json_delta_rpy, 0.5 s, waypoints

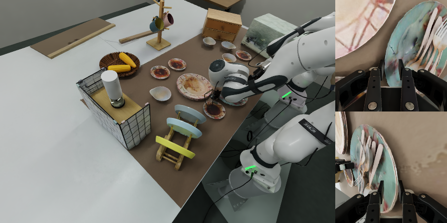R 304 22 24, 24 67 -71, -24 -67 -71, 30. L 375 217 21, -17 -48 -86, -29 -81 50, 31. Camera 263 988 723, 31 -50 -81, -74 -66 11

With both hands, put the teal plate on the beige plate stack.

{"right": {"position": {"x": -2.2, "y": -0.8, "z": -0.7}, "rotation": {"roll": -0.4, "pitch": 0.1, "yaw": 0.1}, "grip": 0.18}, "left": {"position": {"x": -0.1, "y": 1.6, "z": 0.1}, "rotation": {"roll": -0.1, "pitch": 0.3, "yaw": -0.2}, "grip": 0.18}}
